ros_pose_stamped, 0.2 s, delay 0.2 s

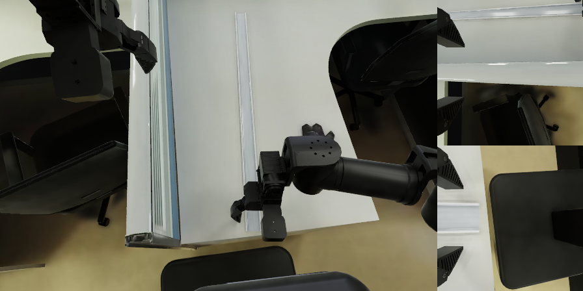R 235 -85 20, -25 3 -97, 11 99 0, 81. L 475 161 433, 31 0 -95, 0 100 0, 72. Camera 158 29 791, 39 -4 -92, -11 -99 0
right_pose: {position: {x: 0.2355, y: -0.0850, z: 0.0203}, orientation: {x: -0.054, y: -0.990, z: -0.009, w: 0.128}}
right_gripper: {position: 0.0812}
left_pose: {position: {x: 0.4751, y: 0.1610, z: 0.4333}, orientation: {x: -0.001, y: 0.988, z: -0.001, w: 0.156}}
left_gripper: {position: 0.0720}

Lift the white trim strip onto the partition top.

right_pose: {position: {x: 0.2347, y: -0.0850, z: 0.0160}, orientation: {x: -0.054, y: -0.990, z: -0.006, w: 0.129}}
right_gripper: {position: 0.0304}
left_pose: {position: {x: 0.4750, y: 0.1611, z: 0.4335}, orientation: {x: -0.001, y: 0.988, z: -0.001, w: 0.156}}
left_gripper: {position: 0.0709}
